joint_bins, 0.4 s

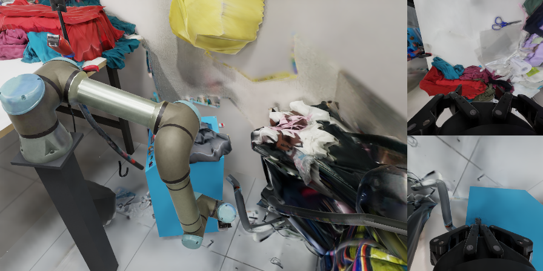R joints -5 16 64 -154 -54 -117, 247 -798 -570, 60 19 -77, -30 95 0, 0. L joints 72 -126 111 -103 -83 -14, 374 323 426, 48 -2 -88, 3 100 -1, 87. Camera -635 -864 652, 75 11 -65, 13 -99 -1

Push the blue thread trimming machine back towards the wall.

129 127 128 128 128 129 0 128 128 128 128 128 128 254
